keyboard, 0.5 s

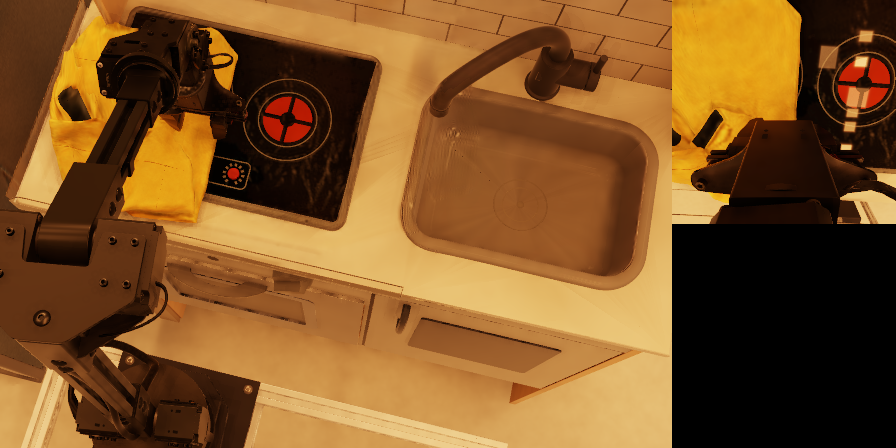R -133 748 332, -1 100 3, 98 1 -17, 35. Camera 796, 0 96 29, 100 0 0

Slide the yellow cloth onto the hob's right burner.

> f1 s1
